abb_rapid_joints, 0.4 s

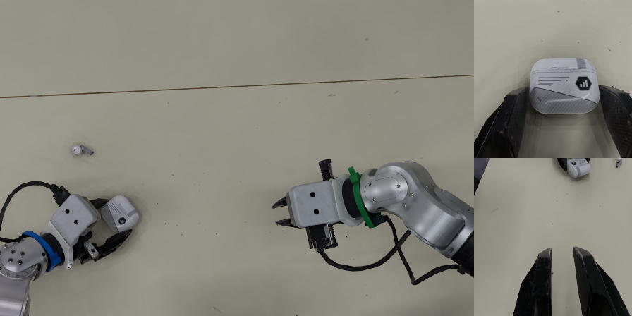R joints -64 -77 59 -23 47 16 51, 239 -49 136, -2 74 -67, 97 17 16, 14. L joints -3 60 -13 3 -36 8 -48, 265 197 16, 48 -65 -59, -79 -61 3, 54. Camera 81 17 940, 28 -1 -96, -4 -100 0
T_ROB_R: MoveAbsJ [-63.9,-77.2,59.1,-22.8,47.3,16.0,51.1], vmax, fine, tool0;
T_ROB_R: g_MoveTo 13.9;
T_ROB_L: MoveAbsJ [-3.2,59.9,-13.2,3.0,-35.8,8.1,-47.5], vmax, fine, tool0;
T_ROB_L: g_MoveTo 53.6;

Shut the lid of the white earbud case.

T_ROB_R: g_MoveTo 13.5;
T_ROB_L: MoveAbsJ [-4.4,59.5,-13.6,6.5,-34.6,6.0,-48.9], vmax, fine, tool0;
T_ROB_L: g_MoveTo 12.4;
